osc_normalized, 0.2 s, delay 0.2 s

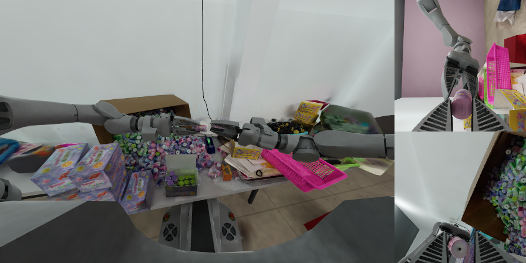R 191 -56 378, 36 93 8, 38 -7 -92, 38. L 182 21 376, -1 -100 -5, 0 5 -100, 28. Base. Camera -241 24 603, 86 -1 -50, -1 -100 0

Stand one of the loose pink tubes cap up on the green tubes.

[-0.003, 0.001, -0.009, -0.005, 0.001, 0.001, 0.37, 0.000, 0.000, 0.000, 0.000, 0.000, 0.000, 0.60, 0.000, 0.000, 0.000]
